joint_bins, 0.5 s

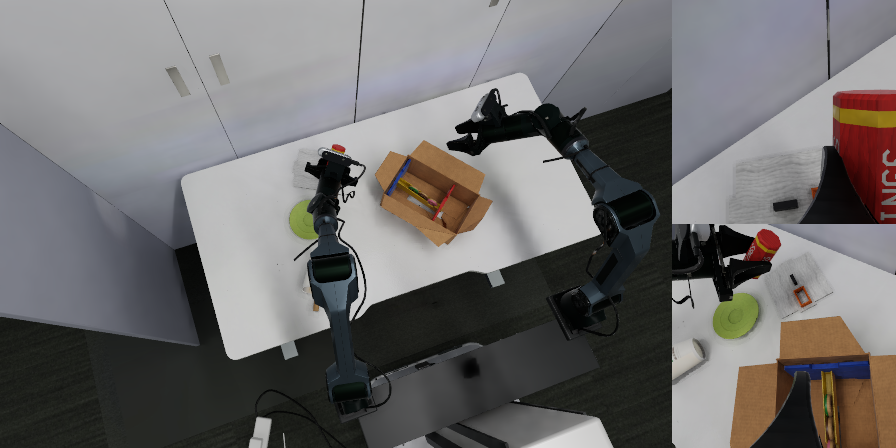R joints 2 109 -88 53 53 -60, 470 -140 344, 38 66 -65, 65 -69 -32, 62. L joints -11 133 -84 50 -18 -27, 576 143 183, 74 -39 -55, -55 -82 -16, 38. Camera 48 321 1455, 26 -9 -96, -32 -95 0

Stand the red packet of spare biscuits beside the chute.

128 128 128 128 128 128 159 115 130 115 152 106 130 80
